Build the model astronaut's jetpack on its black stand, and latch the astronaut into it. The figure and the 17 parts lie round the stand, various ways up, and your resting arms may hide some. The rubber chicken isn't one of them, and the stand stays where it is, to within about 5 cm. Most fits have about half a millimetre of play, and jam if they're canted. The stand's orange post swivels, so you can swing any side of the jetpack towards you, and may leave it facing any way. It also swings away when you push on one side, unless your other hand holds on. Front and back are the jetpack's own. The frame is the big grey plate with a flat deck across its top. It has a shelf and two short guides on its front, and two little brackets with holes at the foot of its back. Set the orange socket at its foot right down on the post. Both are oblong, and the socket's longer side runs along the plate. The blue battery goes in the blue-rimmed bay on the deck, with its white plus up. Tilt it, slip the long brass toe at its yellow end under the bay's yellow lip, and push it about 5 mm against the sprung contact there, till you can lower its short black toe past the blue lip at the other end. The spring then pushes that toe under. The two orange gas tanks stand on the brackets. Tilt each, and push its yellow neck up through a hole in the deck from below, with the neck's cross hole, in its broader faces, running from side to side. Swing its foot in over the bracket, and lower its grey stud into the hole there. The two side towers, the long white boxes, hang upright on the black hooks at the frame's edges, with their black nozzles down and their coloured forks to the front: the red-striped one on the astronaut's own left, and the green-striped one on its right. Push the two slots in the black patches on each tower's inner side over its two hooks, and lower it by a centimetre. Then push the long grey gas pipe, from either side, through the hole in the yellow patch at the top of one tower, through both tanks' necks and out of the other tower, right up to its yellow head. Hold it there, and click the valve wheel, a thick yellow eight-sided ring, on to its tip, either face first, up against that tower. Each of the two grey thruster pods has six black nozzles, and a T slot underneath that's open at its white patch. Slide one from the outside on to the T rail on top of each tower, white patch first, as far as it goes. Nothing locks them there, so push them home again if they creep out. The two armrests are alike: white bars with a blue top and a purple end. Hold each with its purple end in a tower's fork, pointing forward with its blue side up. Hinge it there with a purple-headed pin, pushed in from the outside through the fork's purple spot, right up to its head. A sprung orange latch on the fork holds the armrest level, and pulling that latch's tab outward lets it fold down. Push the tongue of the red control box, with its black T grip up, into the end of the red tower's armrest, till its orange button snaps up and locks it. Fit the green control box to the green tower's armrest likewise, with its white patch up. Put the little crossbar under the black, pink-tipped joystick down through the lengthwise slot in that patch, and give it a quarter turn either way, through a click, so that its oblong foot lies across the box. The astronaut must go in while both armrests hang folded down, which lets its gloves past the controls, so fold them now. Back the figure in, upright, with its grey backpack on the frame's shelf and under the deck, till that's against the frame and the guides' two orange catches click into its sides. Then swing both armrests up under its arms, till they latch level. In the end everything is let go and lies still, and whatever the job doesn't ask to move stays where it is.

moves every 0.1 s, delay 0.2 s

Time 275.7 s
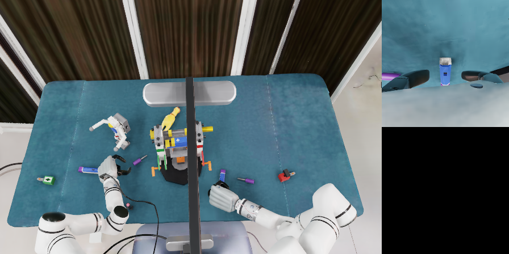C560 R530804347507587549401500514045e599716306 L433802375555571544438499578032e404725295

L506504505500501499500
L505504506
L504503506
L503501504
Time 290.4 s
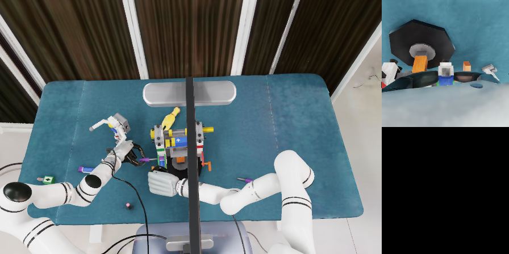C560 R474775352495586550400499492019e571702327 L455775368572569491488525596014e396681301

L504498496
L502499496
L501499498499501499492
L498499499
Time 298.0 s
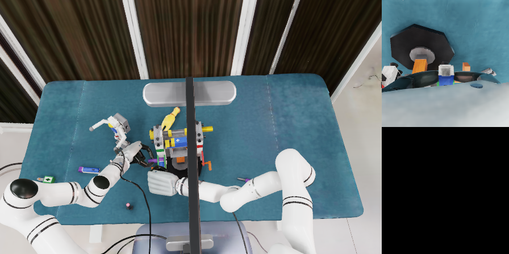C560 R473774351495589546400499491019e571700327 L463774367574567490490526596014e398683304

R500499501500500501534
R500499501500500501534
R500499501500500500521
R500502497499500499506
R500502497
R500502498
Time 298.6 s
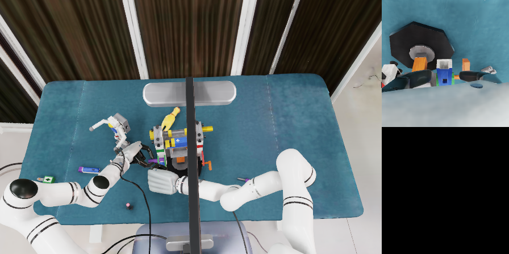C560 R473774352495589546400499492039e572700327 L464774366574567489491526596014e398683304

hold
R501492494
R501482490
R500476489 L500500501500500500533
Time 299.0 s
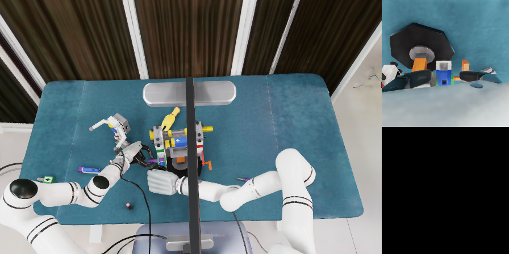C560 R473773351495589546400499492039e571699327 L464774366574567489491526596014e398683304

R501476490 L500500501500500500533
R509474492497505504500 L492494502500500501520
R517471496495510509500 L485487504501499501506
R514479500496509507500 L486489504
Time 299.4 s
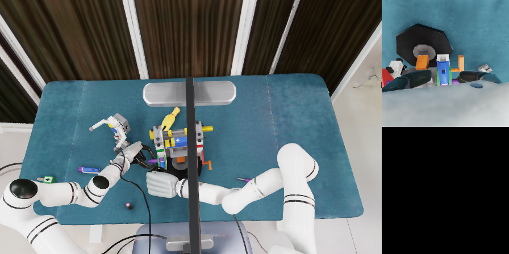C560 R474764346495589545400498493039e572692327 L464774366574566489491526596033e398682303

R521489506494509507500 L486490503
R530493510491510509500 L484487503
R524496510495508506500 L487489504
R523499509495508506500 L484489503505499506500
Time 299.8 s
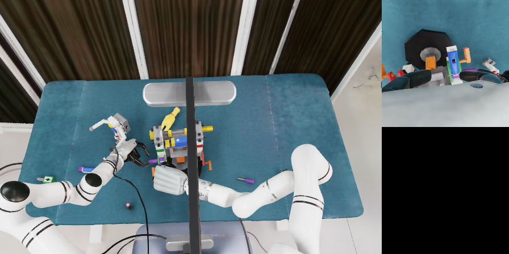C560 R482757346490592537401486506039e580690325 L458769367573567489491525596034e396678300

R528500509491510509500 L479488501510499511500
R524501510495508505500e520501486 L483491501508499508500
R524502509496509504496e516501488 L481496497507499509500
R529505508492512507500 L475497494508500514500
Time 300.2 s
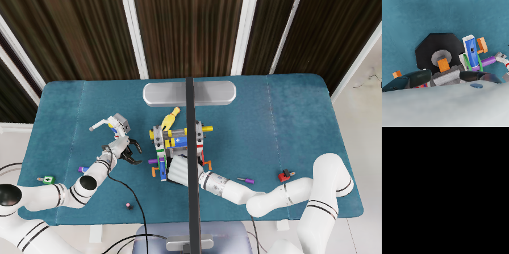C560 R492757350484595528405478520039e592693318 L452765367567574495489517598034e395673297

R523504508494509505500 L481498496505499510500
R522504508496509505500 L481502495504499510500
R528506508493512507500 L475506492505500515500
R535510509492516507500 L469511489503502517500
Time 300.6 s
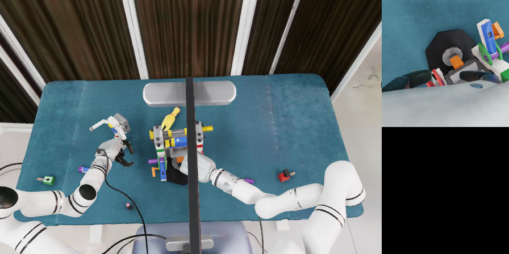C560 R501759353481596522410474535039e599695313 L445763365555583502487507599034e394672295

R535509510493516507500 L468514489501505517500
R520506504495510505500 L479509494500503510500
R521507505495510504494e506502492 L479510497501501511500
R527509505493513506494e507503489 L474514497503502516500
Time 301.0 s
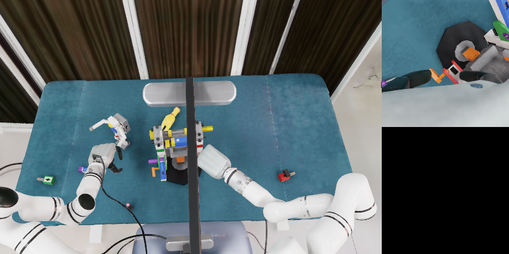C560 R513762356475596516421471554039e606698306 L434767361536593502491501600034e394672295

R535514505492517505500 L475517497504501517500
R535514505492517505500 L479516499504500517500
R532515503492517506500 L482515500504498517500e514525521
R533515503492517506500 L484513503504497517500
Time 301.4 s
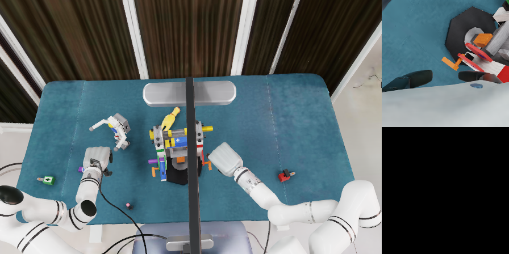C560 R524766359471595512435471571036e609700301 L424772360514599505493496600034e395677298

R532515502492518506495 L482515505503499518500
R532514502492518505495 L479518507502501518500
R531516501493517507500 L478519508501502518500
R532517500494516508500 L480518510500502517500
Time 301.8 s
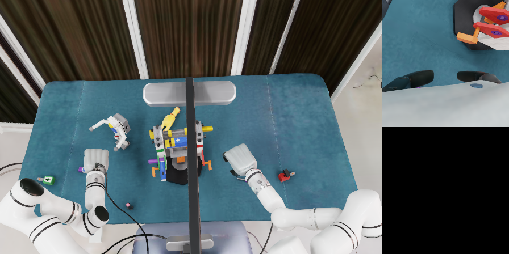C560 R537772360466594508457477587031e611703296 L416777361488599510493490599034e400687305

R522512500496510505500 L489511507500501511500
R521512500497509505500 L488512508500501511500
R526515499496512508500 L484515511500502515500
R523514498496510505500 L488513508500501511500
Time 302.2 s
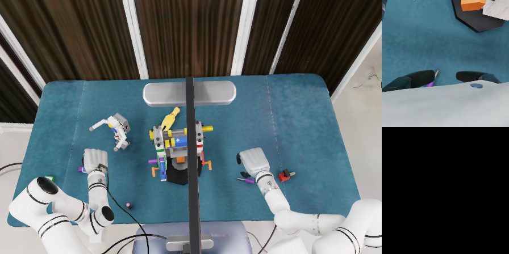C560 R547778360459591508476481595029e613706291 L408783364468594510498489599034e404694309

R520514498497509506500 L490514509499502511500
R524518497496512509500 L486517512499502515500
R523516497497510505500e501504491 L490515508499502511500
R518516497497509506500 L494518507498502511500
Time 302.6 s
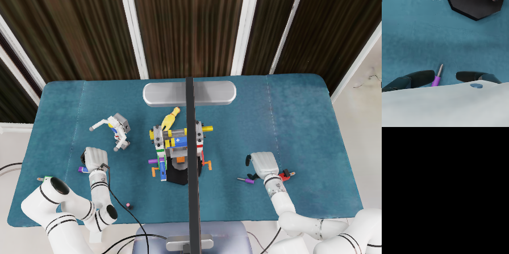C560 R556784360450586510492485599029e615708285 L402788368452587509502490600034e409701311

R520521495496511508500 L491522510497503514500
R519519495496509506500 L496519507498502510500
R512517497497507506500 L498516503498502508500
R508518498498507507500 L499514503498502508500
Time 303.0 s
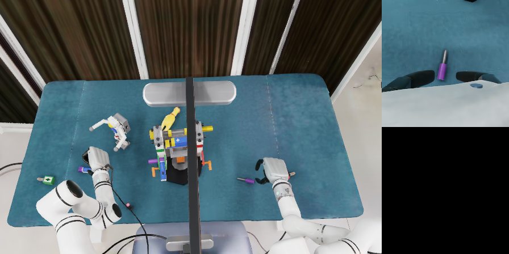C560 R565792359444582513508490599029e615711281 L398795371438578508506495600034e414709312

R508519496497507506500 L500514502498501507500
R506515498498505505500 L501511501498501505500
R504508500499503503500 L501507501499501503500
R500507500499502503500 L501503501
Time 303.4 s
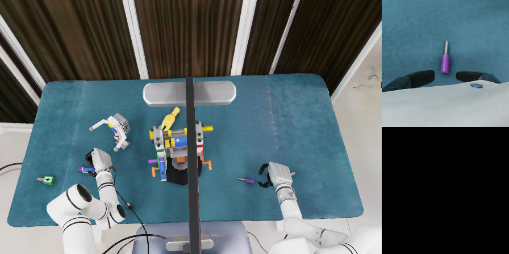C560 R568799357438577515518495598029e614715278 L397801372430572507508499600034e418715312

R496507501499502504500
R496507501499502504500
R497506502500502504500
R498506502500502503500
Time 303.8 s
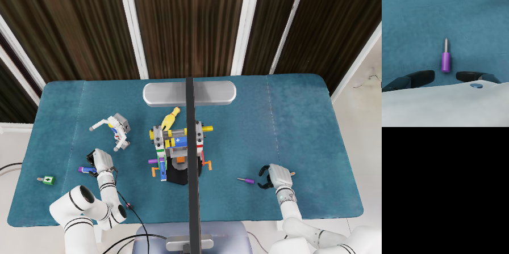C560 R568802357435574516522498598029e613717277 L397802372429571507509499600034e419717312

R497507501499502503500
R497505501499502503500
R499503501
hold
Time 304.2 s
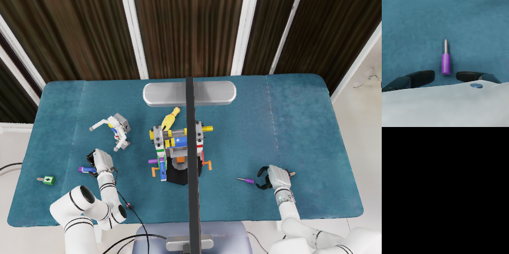C560 R567805357432571517524500597029e612720277 L397802372429570507509499600034e420717312

hold
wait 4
R494506502 L499508500
R490511503501499500500 L499514500
R489509502 L499515498
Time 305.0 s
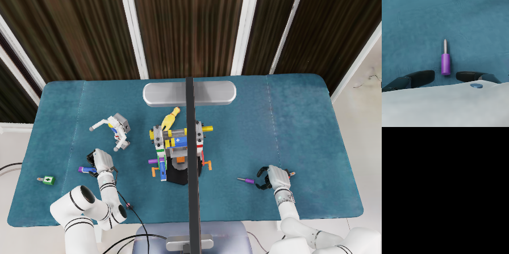C560 R567806358432571517525501597029e611721277 L397802372429570507509499600034e420718311

R491508501 L500513498
R492507501 L500511499
R493507501 L500511498
R496504500 L500507499
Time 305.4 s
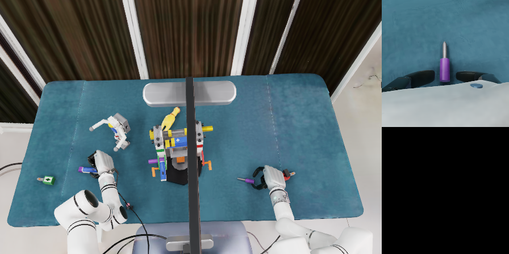C560 R563809359431570518525500597029e609725278 L397807373429570507509499600034e421722310

R497504500 L500507499
R496505500 L500507499
R494506501 L500509498
R494506501 L500509498
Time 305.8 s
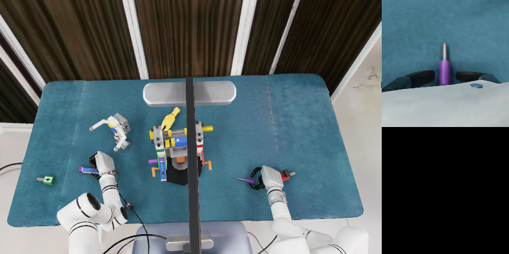C560 R562811359431570518525500597029e607727279 L397809373429570507509499600034e423724308

R496504500 L500506498
R498501499500500500474 L500503499499500500462
R500500499500500499474 L499502499499500500462
R500501499500500499493 L499501500500500499487
